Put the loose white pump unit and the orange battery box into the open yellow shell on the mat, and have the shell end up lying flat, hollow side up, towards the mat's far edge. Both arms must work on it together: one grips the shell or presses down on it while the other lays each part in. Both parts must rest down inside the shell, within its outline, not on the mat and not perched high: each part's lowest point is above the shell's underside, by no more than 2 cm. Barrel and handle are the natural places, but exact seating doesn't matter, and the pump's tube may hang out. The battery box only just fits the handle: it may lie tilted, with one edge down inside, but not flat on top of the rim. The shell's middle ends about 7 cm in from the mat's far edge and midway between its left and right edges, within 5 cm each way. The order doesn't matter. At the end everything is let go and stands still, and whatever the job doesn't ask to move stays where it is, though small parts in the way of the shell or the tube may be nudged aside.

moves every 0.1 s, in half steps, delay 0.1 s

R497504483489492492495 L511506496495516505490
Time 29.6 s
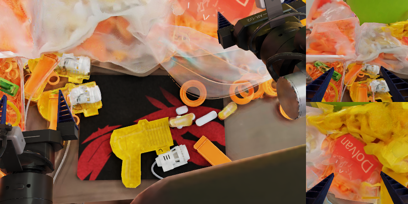C580 R544699332472560575593498536104e581662218 L443695286493523597600497508103e453651156

R495506467476486484494 L519510493489530508490
R489500454474484484491e548490544 L523510494488534510485
R485502441476484486493e551486535 L527510494491534509489
R491504458485488490500 L519508495493522505494
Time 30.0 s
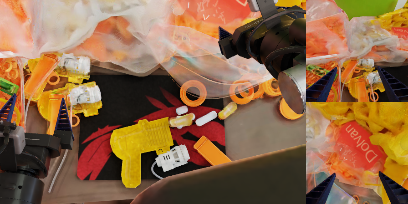C580 R543701323473574561590496544095e586661224 L446697284510530595599503488088e437647157

R487504457487490492493 L524514492493520505489
R488510437482488487494 L537522486491524507490
R487508443483488489500e518494515 L530520489493522507495
R488508445485488490494e520492517 L530522487491522505489
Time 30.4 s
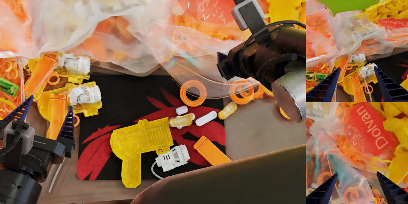C580 R541703311475583549585495552088e588660226 L452700282524536590596506472076e423642161

R488512437482486487494 L533526485491526507490
R487512441483488489500 L530524489491524507494
R487512443483488489493 L530526489491522507489
R488518435480488489493 L533528485491524507490
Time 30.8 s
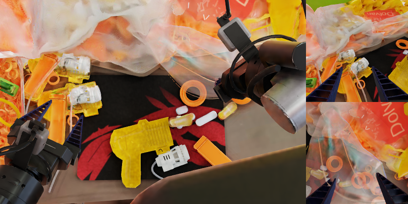C580 R539706299478591536580495560081e590660229 L458705279538543582589508455064e413638169

R487514443483488491500e508494524 L529528486493522507495
R487516443483488489493e512492528 L526524488493524507489
R490518438482486485494 L529526486491526507489
R489518442482488489500 L522522491493524507494
